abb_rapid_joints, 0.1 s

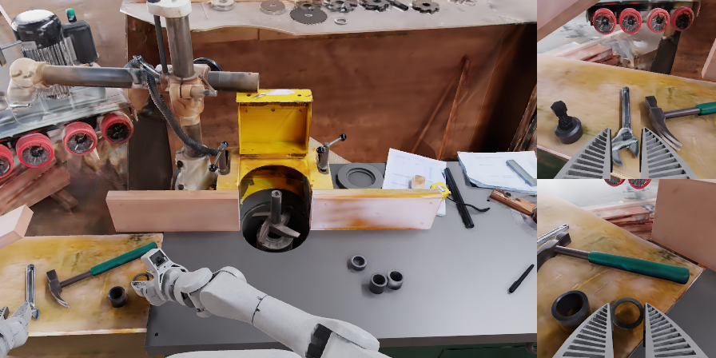R joints -12 2 -63 -66 39 -35 -11, 591 278 36, 54 57 -62, 73 -69 0, 39. L joints 93 43 -30 -118 -62 30 20, 475 548 95, 78 24 -57, 30 -95 1, 36. Camera -116 -17 1030, 74 -4 -67, -5 -100 1
T_ROB_R: MoveAbsJ [-12.4,1.7,-62.9,-66.1,39.3,-35.0,-11.3], vmax, fine, tool0;
T_ROB_R: g_MoveTo 39.2;
T_ROB_L: MoveAbsJ [92.6,42.5,-29.9,-118.1,-62.4,30.5,20.5], vmax, fine, tool0;
T_ROB_L: g_MoveTo 36.4;

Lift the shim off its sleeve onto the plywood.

T_ROB_R: MoveAbsJ [-12.8,2.8,-63.8,-62.7,38.3,-31.8,-10.7], vmax, fine, tool0;
T_ROB_R: g_MoveTo 35.1;
T_ROB_L: g_MoveTo 37.9;
